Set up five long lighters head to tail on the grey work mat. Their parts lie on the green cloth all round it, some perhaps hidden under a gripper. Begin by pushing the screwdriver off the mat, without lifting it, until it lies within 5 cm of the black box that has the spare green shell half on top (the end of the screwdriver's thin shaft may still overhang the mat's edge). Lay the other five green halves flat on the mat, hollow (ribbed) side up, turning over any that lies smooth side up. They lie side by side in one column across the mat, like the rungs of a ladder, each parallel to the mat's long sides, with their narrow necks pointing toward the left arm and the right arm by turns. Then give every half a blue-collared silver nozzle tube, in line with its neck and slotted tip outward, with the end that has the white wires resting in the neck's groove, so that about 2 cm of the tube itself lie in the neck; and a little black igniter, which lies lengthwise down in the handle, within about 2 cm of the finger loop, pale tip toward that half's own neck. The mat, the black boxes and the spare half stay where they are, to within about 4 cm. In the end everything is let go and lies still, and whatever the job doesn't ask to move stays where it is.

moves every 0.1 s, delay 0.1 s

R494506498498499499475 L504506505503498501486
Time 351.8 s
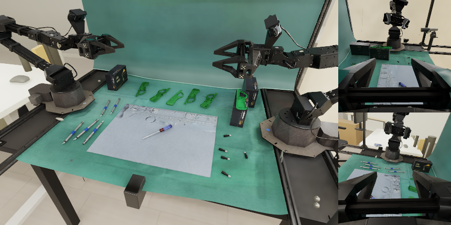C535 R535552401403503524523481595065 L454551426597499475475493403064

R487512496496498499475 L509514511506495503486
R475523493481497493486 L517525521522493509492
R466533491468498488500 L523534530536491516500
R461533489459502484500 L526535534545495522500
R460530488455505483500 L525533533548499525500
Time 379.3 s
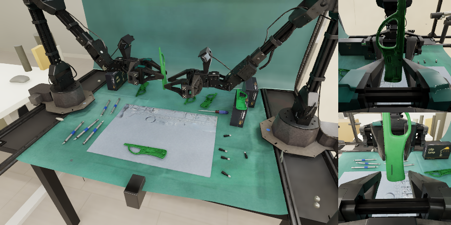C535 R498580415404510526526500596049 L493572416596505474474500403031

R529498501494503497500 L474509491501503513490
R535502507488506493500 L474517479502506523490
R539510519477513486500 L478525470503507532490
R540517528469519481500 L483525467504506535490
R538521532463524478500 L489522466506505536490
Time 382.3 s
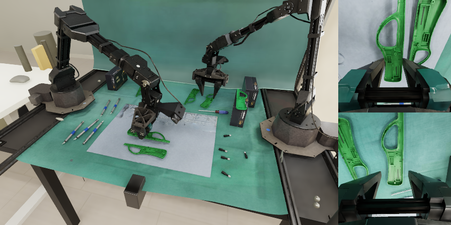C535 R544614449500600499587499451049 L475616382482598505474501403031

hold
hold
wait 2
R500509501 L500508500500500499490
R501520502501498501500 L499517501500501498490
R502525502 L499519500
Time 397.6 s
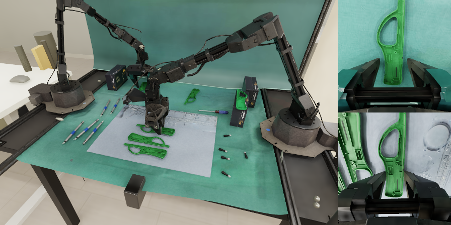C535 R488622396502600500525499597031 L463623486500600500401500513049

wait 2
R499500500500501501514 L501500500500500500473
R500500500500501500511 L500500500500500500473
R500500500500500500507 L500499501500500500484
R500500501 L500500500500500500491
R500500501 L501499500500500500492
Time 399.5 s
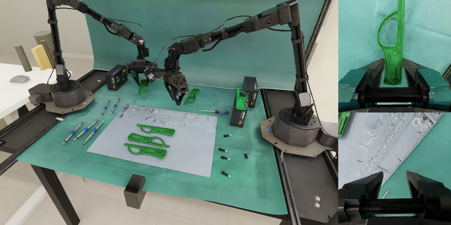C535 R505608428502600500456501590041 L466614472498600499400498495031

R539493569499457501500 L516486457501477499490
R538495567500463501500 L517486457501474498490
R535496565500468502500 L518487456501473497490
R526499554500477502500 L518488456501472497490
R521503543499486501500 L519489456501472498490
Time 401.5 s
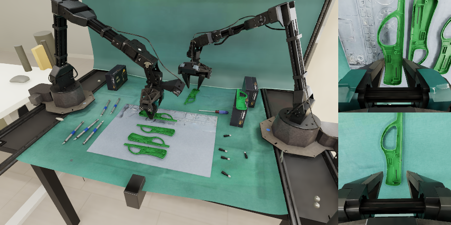C535 R527613465500600500407500537041 L482615409499600500474500404031

L502500502
L502500502
L502500503
L501500502
L501500502
L501499502
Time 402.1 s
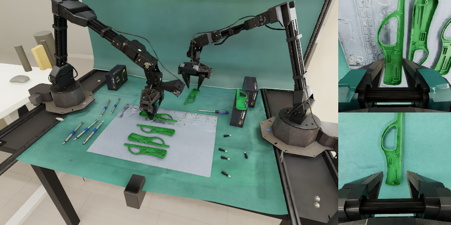C535 R527613465500600500407500537041 L483615409500600500474500404031

L501499502
L501499501
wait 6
R500507500501500499508 L500508500
R500515500501500499508 L501516500
R500519500501501499505 L500520500
R500519499 L500519500
R499515499 L500511500
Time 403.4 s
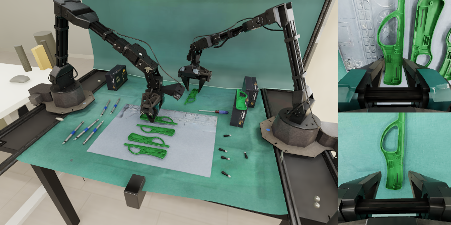C535 R527618465501600500407501537049 L483620409500600500474500403031

R499514499 L500505500
R499509498 L499503500
R499504498
R499501499
R499501499
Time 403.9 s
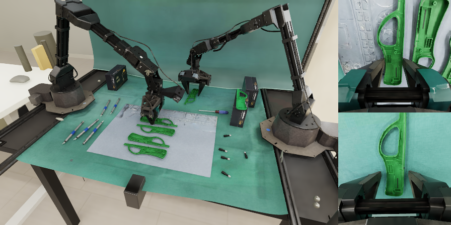C535 R527622465501600500407501538049 L483622410500600500474500403031

R499501498
hold
R498500499
hold
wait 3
R500499501500500500473 L500500500500500500514
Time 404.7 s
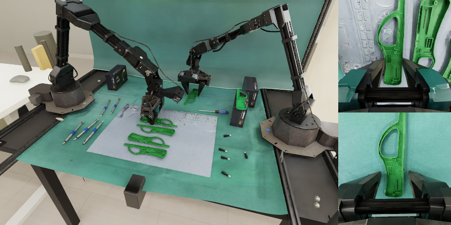C535 R527623465502600500407501538049 L483622410500600500474500403031

R500500500500500500473 L500500499500500500509
R500500501500500500484 L500500500500500500505
R500499501500500500491 L501499499
R499500500500500500491
R499499501500500501491
R499489501 L502490500
R498480502501500502490 L502480499499500499500
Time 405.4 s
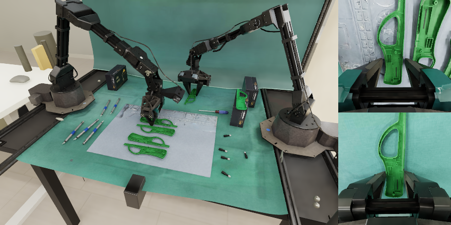C535 R527623465502600500407502538031 L483622410499600500474500403040

R493470495502505502490 L492469495499491498500
R487462489503510502490 L482459492499483496500
R475463472502524502490 L462465486499468497500
R465467459501537502490 L447474481499457499500
R461475453501544502490 L443483481500452500500
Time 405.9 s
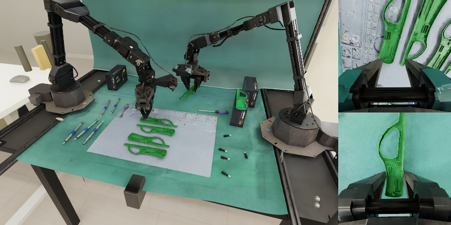C535 R523614459502600500419502559031 L474612408500600500506500400040

R462479453501546502490 L444489482500450500500
R464485455501547502490 L444494483500450500500
R464487457502547502490 L443497484500450499500
R463491455501545502490 L439500482500451499500
R461495453501543502490 L436502481500453500500
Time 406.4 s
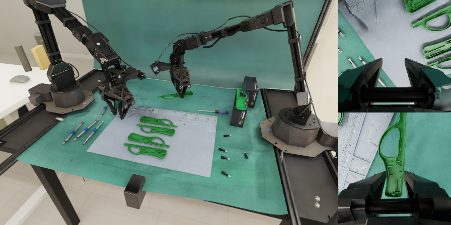C535 R507609438503600499484501599031 L448609401499600500580500440040

R466500459501533501490 L443505484500467500500
R471502465501523502490 L451508488501480500500
R484513481501511502490 L469514496501491500500
R493523494501504502490 L483520503
R499518501 L493515505
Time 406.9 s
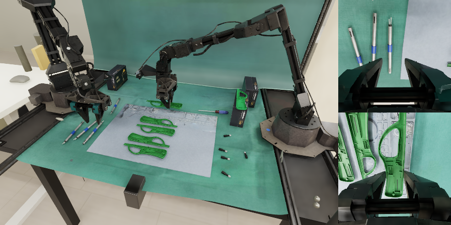C535 R496611423501600500525500597031 L427612396500600499598500478040

R502510501 L495510503
R501503501 L497505502
R502502502 L497504503
R502501501 L497504503
L497504502
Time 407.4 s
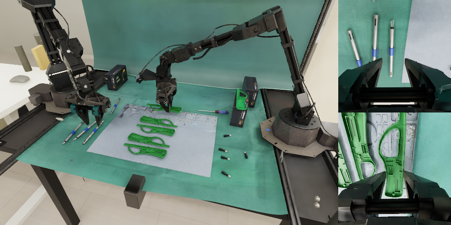C535 R496615423501600500526500597031 L427614397501600499598499478040

R500499502 L498503501
R500499502 L499502500
L498501501
hold
hold
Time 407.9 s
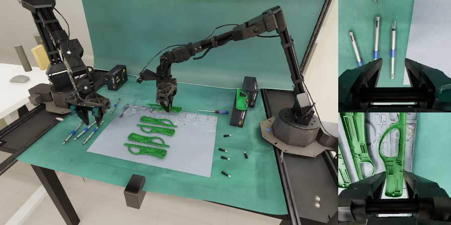C535 R496615424501600500526500597031 L426615397500600500598500478040

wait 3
R499507500500499499490 L499510499500502500486
R499515500 L499521499499504500486
R498520501 L500524499499504500492
R499519501 L499522499
R501513499 L500513500
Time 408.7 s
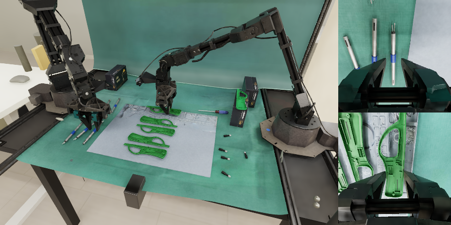C535 R495619424501600500526500597031 L426621397500600500597500475026

R502508499 L500506500
R501505499 L500502500
R501504499
R501504499
R501503499
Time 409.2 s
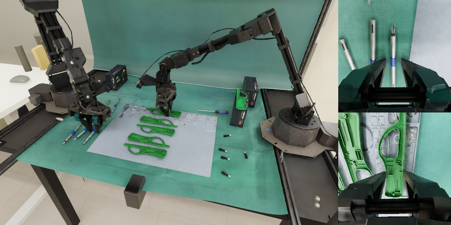C535 R496621424501600500526500597031 L426623397500600500597500475026

R501502499
hold
hold
hold
R499500500500500500514 L499500500500500500474
R500500501499500500509 L500500500500500500474
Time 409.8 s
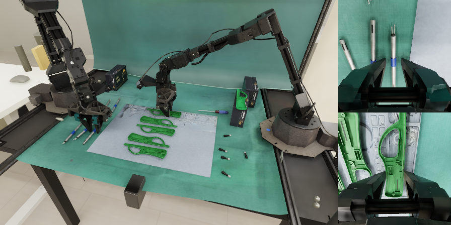C535 R496622424502600500526500597032 L426623397500600500597500474019

R500500499499500499505 L500500500500500500488
L500500500500500500492
R498498501 L500500500500500500492
R497498502 L500500500500500500492
R497488502501500502500 L501492499
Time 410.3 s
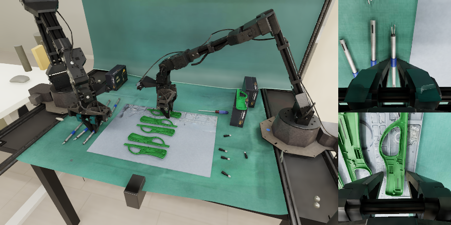C535 R496622423503600499525500597040 L426623397500600500597500474009

R496479501 L502483498499500499492
R505470496 L507474495498508498492
R512463492501498502500 L512468491498516498492
R532467478501494500500 L520469485499531498492
R549475466500491497500 L527471482499541498492
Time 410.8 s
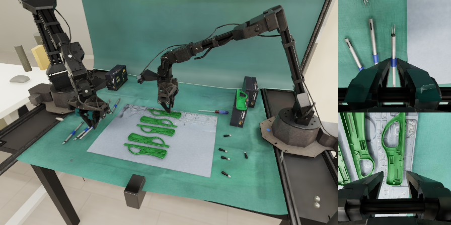C535 R499614422502600500525500597040 L427616396500600500591500459009

R559483456500487494500 L531477480499546498492
R562489453499485493500 L533484481500547499492
R566496454499483492500 L533488480500548499492
R567501455500483492500 L534491480500548499492
R565504457500483493500 L536493479499546498492
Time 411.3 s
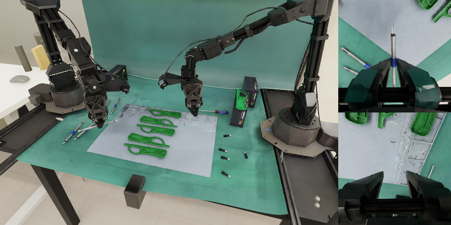C535 R524608405511599500506500600040 L438610387499600501535501406009

R563507459500482494500 L537494478499544498492
R551508467500484495500 L534497481499535498492
R542510474500487496500 L531499482499527498492
R530517485500492497500 L521508491498514497492
R520523493500496498500 L510516498498505497492
